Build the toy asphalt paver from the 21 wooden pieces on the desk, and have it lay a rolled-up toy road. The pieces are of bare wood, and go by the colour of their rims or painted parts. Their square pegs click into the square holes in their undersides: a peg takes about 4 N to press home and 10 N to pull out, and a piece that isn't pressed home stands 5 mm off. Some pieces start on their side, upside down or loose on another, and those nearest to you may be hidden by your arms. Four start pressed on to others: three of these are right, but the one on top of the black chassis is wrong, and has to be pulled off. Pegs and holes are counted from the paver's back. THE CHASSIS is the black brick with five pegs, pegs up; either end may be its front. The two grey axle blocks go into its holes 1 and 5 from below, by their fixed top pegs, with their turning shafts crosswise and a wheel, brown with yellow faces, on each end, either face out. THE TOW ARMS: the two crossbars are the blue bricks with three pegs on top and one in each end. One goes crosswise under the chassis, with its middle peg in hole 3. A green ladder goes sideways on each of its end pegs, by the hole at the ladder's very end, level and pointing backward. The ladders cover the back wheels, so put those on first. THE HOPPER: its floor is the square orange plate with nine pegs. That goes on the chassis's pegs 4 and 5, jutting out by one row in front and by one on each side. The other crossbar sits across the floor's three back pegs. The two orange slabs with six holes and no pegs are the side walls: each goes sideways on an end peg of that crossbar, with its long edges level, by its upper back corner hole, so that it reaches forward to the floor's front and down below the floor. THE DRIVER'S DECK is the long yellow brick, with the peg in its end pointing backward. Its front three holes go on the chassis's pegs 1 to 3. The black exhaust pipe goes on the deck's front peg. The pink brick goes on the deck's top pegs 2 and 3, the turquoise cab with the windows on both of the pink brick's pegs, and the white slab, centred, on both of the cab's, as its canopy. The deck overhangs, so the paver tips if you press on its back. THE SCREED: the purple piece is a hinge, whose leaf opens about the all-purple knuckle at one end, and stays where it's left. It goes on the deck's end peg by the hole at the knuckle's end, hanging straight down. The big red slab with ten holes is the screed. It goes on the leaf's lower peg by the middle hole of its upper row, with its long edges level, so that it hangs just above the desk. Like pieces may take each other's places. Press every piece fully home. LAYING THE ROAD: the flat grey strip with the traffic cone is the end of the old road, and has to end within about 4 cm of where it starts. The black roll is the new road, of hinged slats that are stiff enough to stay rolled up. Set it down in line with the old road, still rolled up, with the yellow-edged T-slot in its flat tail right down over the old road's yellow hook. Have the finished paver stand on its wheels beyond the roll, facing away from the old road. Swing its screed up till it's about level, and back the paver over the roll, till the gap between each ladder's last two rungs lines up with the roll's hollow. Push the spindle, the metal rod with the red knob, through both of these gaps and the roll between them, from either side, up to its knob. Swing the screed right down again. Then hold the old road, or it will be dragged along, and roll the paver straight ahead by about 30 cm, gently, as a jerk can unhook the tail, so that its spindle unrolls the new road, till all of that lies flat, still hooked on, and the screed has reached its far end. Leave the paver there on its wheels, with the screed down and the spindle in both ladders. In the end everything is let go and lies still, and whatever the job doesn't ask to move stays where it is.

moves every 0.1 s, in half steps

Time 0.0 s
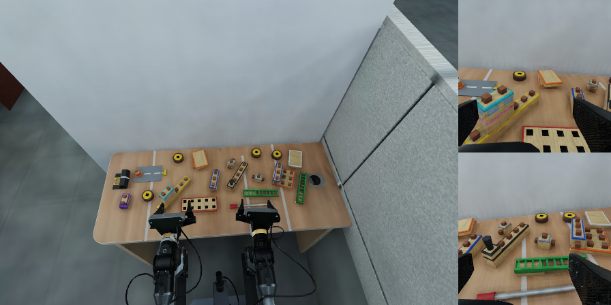C556 R526722346498532595600509500100 L449718341499525597599488504099

R505480502499502498460 L500478500497500499460
R511458503497506495460 L503456501494502501460
R529438507482512487460 L503442505471504502460
R544428510467516481460 L502438508449504503460
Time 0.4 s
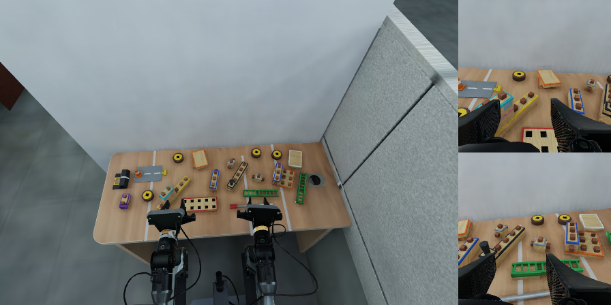C556 R528718346500534594600507497053 L449713341500529596599489504053

R550440512453516480460 L500456509445502503460
R551456511447516481471 L500474509451502502470
R551478511438510486487 L496496509444500501486
R553492510429504491500 L494506510434500504500
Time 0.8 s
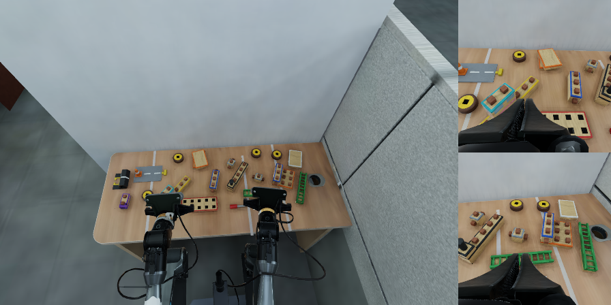C556 R537709349514563577599495486005 L449707343501560580600492505004

R544504510426494502500 L490514510425498504500
R537512509425486513500 L486520508423496505500
R529514507439484517500 L488520502434496504500
R521512505453484519500 L491518500445496503500
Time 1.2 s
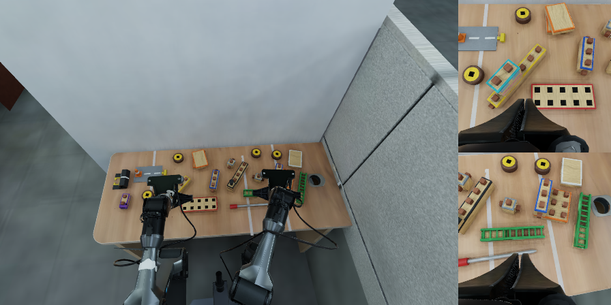C556 R543710351506588548600496493005 L447710345498587550600497508004

R510506501473490513500 L495510498467498502500
R504502500487494505500 L497504499485498501500
R502500499495498503500
R503496501
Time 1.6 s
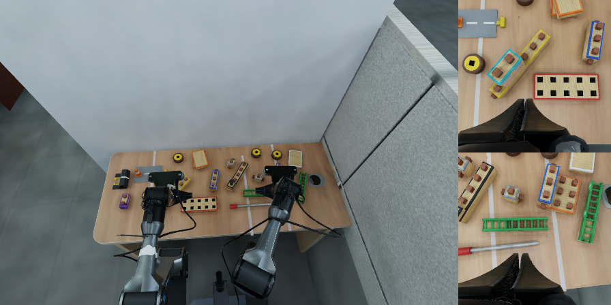C556 R544712351501592539600500496005 L446711345497591541600499509004

R503496501
hold
hold
hold
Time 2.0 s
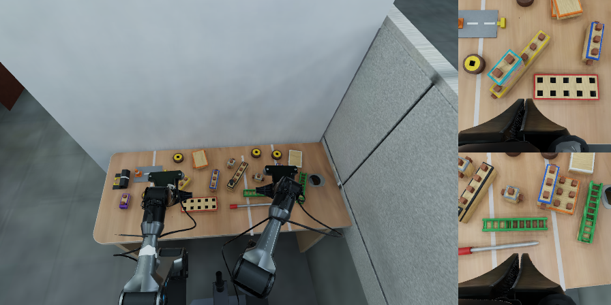C556 R544712351501592539600501497005 L446711345497591541600499510004

hold
hold
hold
R490512515496504500539 L515506506494486489540
R478522530492510502539 L527512512489474479540
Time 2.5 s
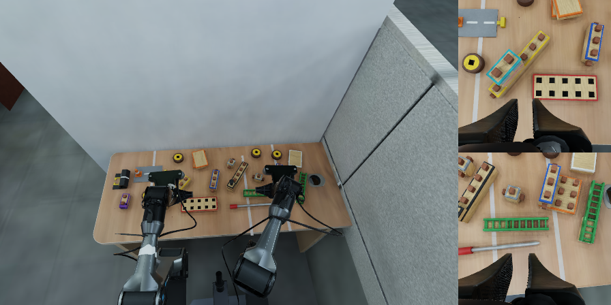C556 R543713352500593538600502497028 L447711346497592539599497513027

R456542561487520505525 L553524526481448460534
R444556585482530505505 L573532533473428446515
R435564602480536504500 L589536538470416437505
R432566605480538504500 L593534541468412433500
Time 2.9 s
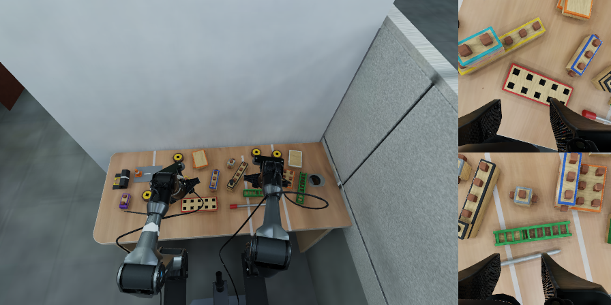C556 R533723365500597524598504482043 L457717351510596525583478551051

R430566606480536504500 L594532542468412433500
R428566605480536504500 L595530549471410434500
R425566605479536507500 L596528550471410434500
R426566602478536505500 L594528551471408434500
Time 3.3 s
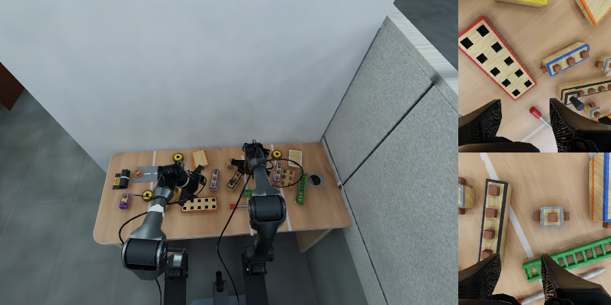C556 R521735383501599511593504463043 L471722358532593519538469587051

R438554579480530504500 L593530550470410432500
R447544558482524505500 L591534546468410433500
R468522529490514503500 L588536545468410433500
R482508510496508500500 L587534546466408434500
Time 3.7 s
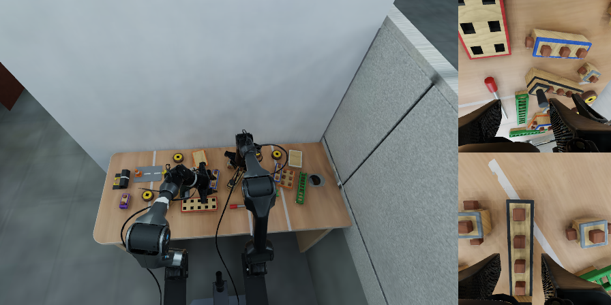C556 R514742393499600503588502452043 L486728365553581525483481597051

R493500499 L572528541472422445500
R496496497 L555524534478436455500
R496498497 L529514520486460474500
R496498497 L512510509492478486500
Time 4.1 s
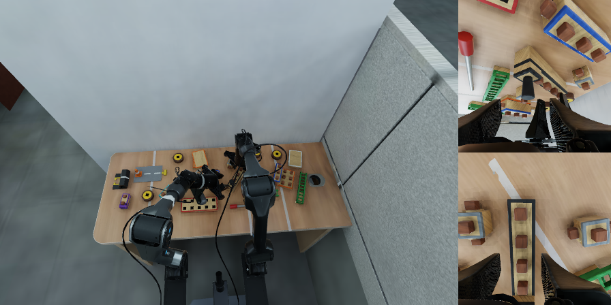C556 R514742393499600502587502451043 L495731370560572536451498587051

R496498497 L501508502495490496500
L499508498496496497500
L498510496
L496508497
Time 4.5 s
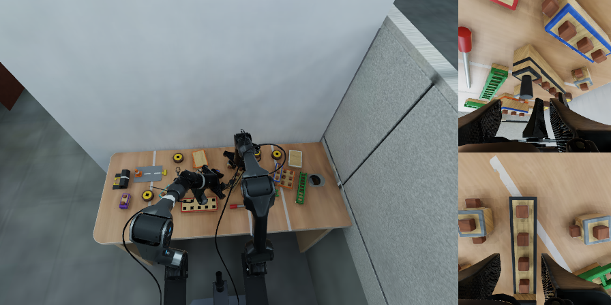C556 R513742393499600502587502451043 L495731370560571536449500586051

L496506497
L497504499
hold
hold
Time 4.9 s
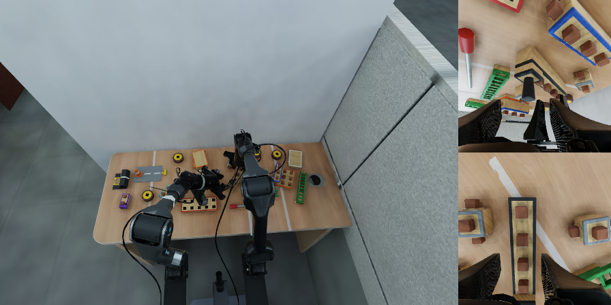C556 R513742393500600502587501451043 L495731369561571536448501586051

hold
R499510498498498501500 L505506504
R499522498 L511510508502498499500
R499544498496498500500 L521518514
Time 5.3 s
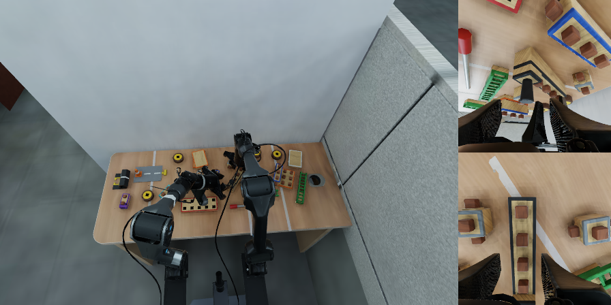C556 R513743393500600501587501451043 L496733370560571536448501585051

R501566497 L530524518504500498500
R499570498 L535528518
R500562500 L537530518
R500538500 L532522517
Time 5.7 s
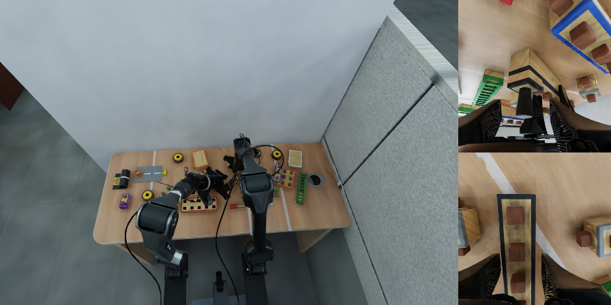C556 R513751392500600499587500451043 L500739373560571537447501585051

R500522500 L526514515
R500514500 L518502513
R500512500 L513494511
R501512497 L509490509
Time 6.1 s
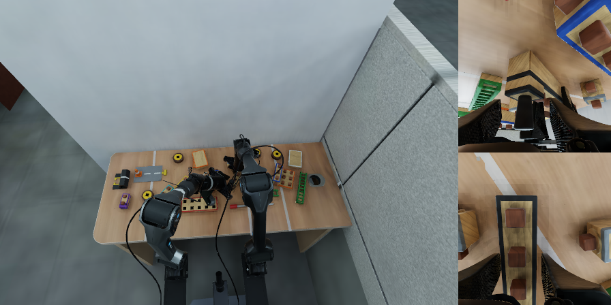C556 R513753392500600500587500451043 L502741374560571537447501585051

R501510497 L508490507
R501506497 L508490507
L508490507
L506492503
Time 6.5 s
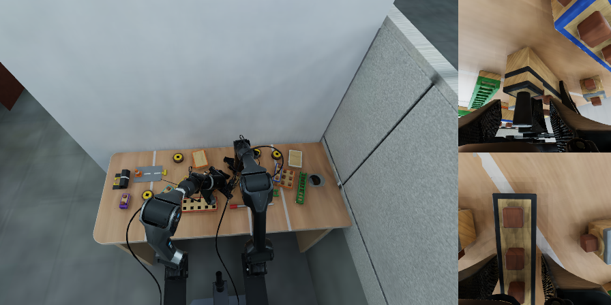C556 R513753392500600500587500451043 L502740374560571537447500585051

L504494503
hold
hold
hold
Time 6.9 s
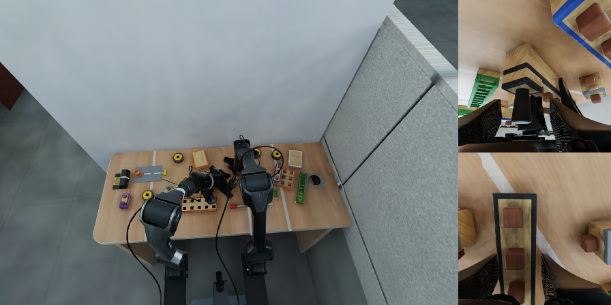C556 R513754392500600499587500451043 L503740375560570538447500585051

hold
hold
R498500501500500500460 L501500497502500499460
R498500501500500500460 L501500497502500499460
R500500500500500500470 L499500498500500500462
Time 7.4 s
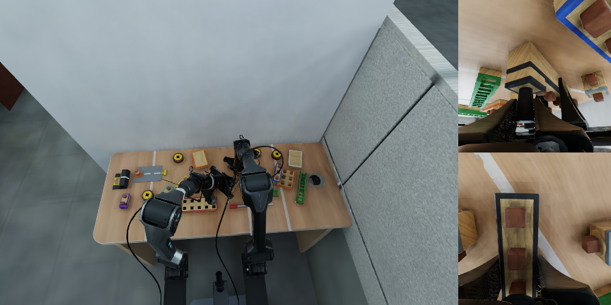C556 R513754392500600500587500451031 L503740375561570537448500586017

R502500499500500500470 L496502500500498500482
R500500500500500500470 L496502500500498500484
L496502500501498502484
L497502499500498500484
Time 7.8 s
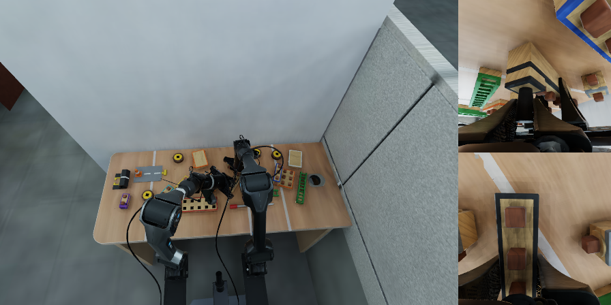C556 R513754392500600500587500451031 L503740375561570537448500585017

L496502500
hold
hold
hold
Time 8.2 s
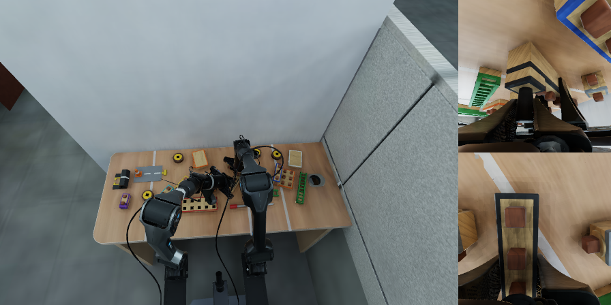C556 R513754392500600500587500451031 L503740375561570538448500585017

R502518487493500499490
R504538473486500499490
R504554461478500498490 L504490503502500499490
R506570449473500496490 L506480506503500496490
R507578442469500497490 L510468510505500493490
R508586434466500496490 L515454515509500491490
R507590430463500495490 L517444518511500487490
R509590425463500495490 L520432521512500484490
R511590424463500495490 L523424522514500483490
R512594421460500494490 L524416523517500482490
R510594422460500494490 L524414523516500482490
R510592422460500494490 L524412523516500482490
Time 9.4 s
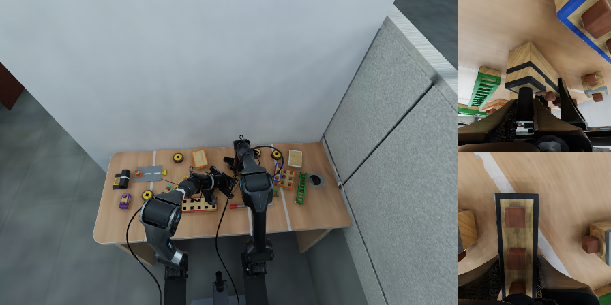C556 R513754392500600500587500451031 L503740375561570538447500585017

R510592422460500494490 L522410524516500482490
R510592422460500494490 L522406524516500482490
R507570442470500496490 L522406524516500482490
R507552458480500497490 L522406524517500482490
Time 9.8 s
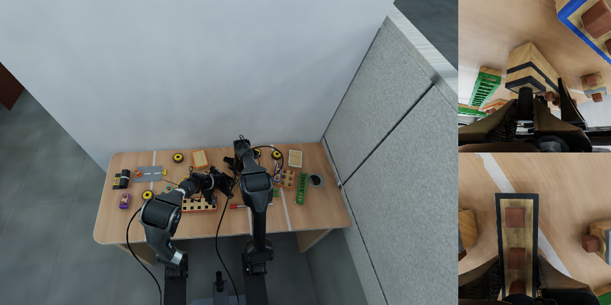C556 R513753392499600500587500451031 L503739374561570538447500585017

R505540468485500497490 L522408524517500482490
R505544468483500498490 L525410525517500482490
R505542472485500497490 L523410526517500482490
R505532479489500497490 L523412526518502483490
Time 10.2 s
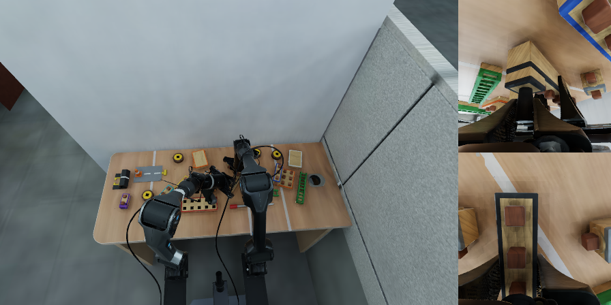C556 R513753392499600499587501451032 L503738374561570538446501584017

R505526484492500498490 L522420524516502484490
R505526488492502498490 L518434520517502489490
R506528490494502497490 L512456514512502493490
R508530493494502497490 L509470509509504495490
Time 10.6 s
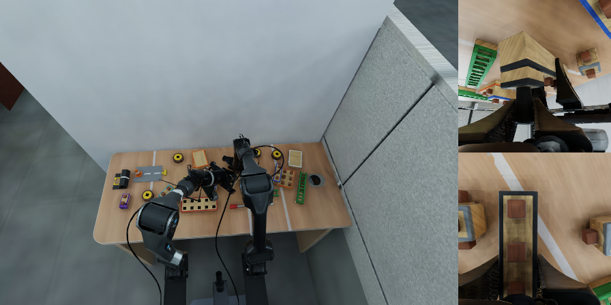C556 R511750392498600501588502453032 L505731377564564542445500583017

R510528497495502496490 L507480505508504498490
R510528497495502496490 L507488501504504500490
R511528499495502496490 L504494498
R511532496495504496490 L503500496
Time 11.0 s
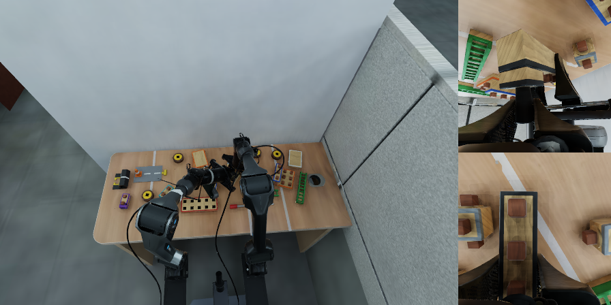C556 R511748393497600503588504453031 L505728379565562544445499583017

R511536494494504497490 L504504495
R512540493493504495490 L503506494
R512540493493504495490 L503506494
R512540493493504495490 L503506494
R512540493493504495490 L502506495
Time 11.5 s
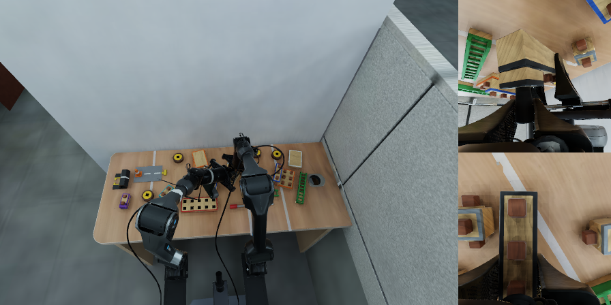C556 R511748393497600503588504453031 L505728379565562544445499583017

R512540493493504495490 L503506496
R512540493493502495490 L503506496
R512540493493502495490 L503506496
R512540493493504495490 L497526490496502505490
R512540493493502495490 L492544486493504508490
R512540493493502495490 L492546486493504508490
R512540493493502495490 L490556482492504511490
R512540493493502495490 L487566480489504513490
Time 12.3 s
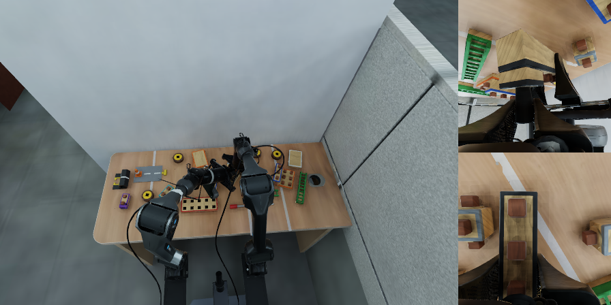C556 R511748393497600503588504453031 L505728379565562544445499584017

R512538493493502495490 L485572476490504515490
R512536493493502495490 L483574477488504516490
R511532494495502496490 L482576476488504516490
R511530494495502496490 L481578474487504518490
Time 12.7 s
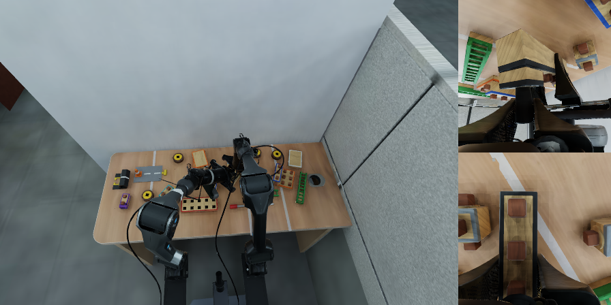C556 R511749393498600502588503453031 L505729379565563543445499584017

R511528496495502496490 L478582473487504518490
R510526497495502496490 L478584473487504518490
R510526497495502496490 L477588474485504519490
R510526497495502496490 L477586474485504519490
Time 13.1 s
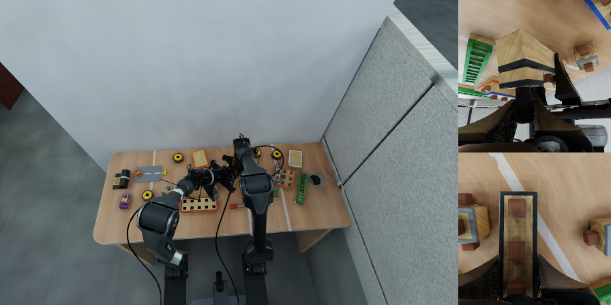C556 R511750393498600502588503452031 L505730378565563543445499584017

R511526496495502496490 L478584473485504519490
R510524497495502496490 L478584473485504519490
R510524497495502496490 L478584473485504519490
R510524497495502496490 L478586473485504519490
R510526497495502496490 L477586474485504519490
R511524496495502496490 L478580473486502517490
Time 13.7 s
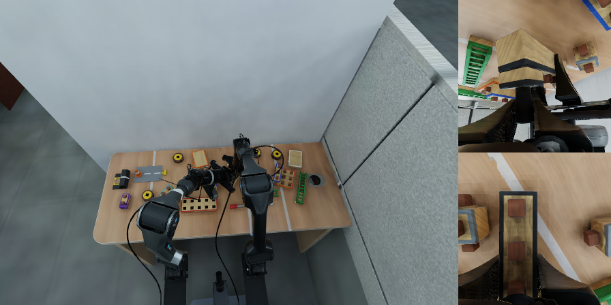C556 R511750393498600502587503452031 L505730378565563543446498584017

R511524496495500496490 L479574475485500515490
R511522496495500496490 L480572477485500515490
R511522496495500496490 L482570476484500513490
R511520496 L484560479486500512490
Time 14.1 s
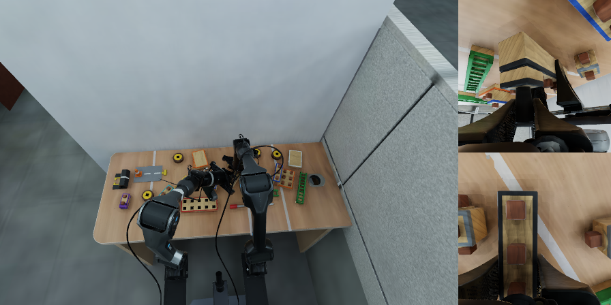C556 R511752393498600501587502451031 L504734377563565542447498585017

R509514495 L486552483488500511490
R509510495 L488542486490498507490
R505506497 L491530491491496505490
R504504498 L492526493490494503490
